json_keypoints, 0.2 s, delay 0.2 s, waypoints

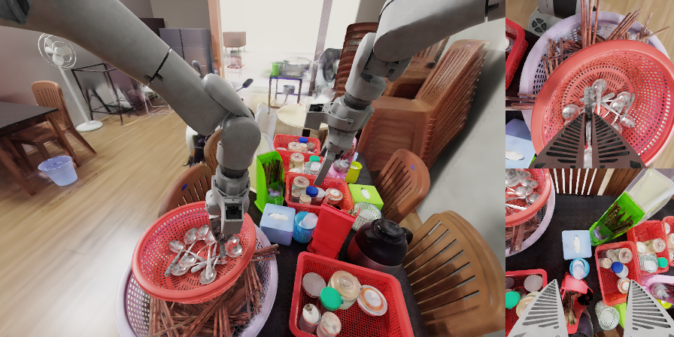R 582 -186 375, 30 5 -95, 91 -33 26, 119. L 401 111 259, 2 18 -98, -18 97 17, 10. Base. Camera 53 25 746, 81 1 -58, 1 -100 1
{"right": {"points": [546.0, -192.3, 489.2, 518.8, -163.0, 356.4, 644.7, -208.9, 393.2]}, "left": {"points": [397.9, 89.7, 376.8, 398.0, 125.2, 261.2, 403.4, 96.5, 256.2]}, "base": [0.0, 0.0, 0.000]}

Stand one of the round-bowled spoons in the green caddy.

{"right": {"points": [548.1, -192.2, 489.3, 519.4, -161.6, 357.1, 645.5, -208.5, 391.9]}, "left": {"points": [396.4, 89.6, 378.8, 396.9, 120.5, 262.4, 400.5, 101.1, 259.0]}, "base": [-0.3, -0.3, 0.001]}
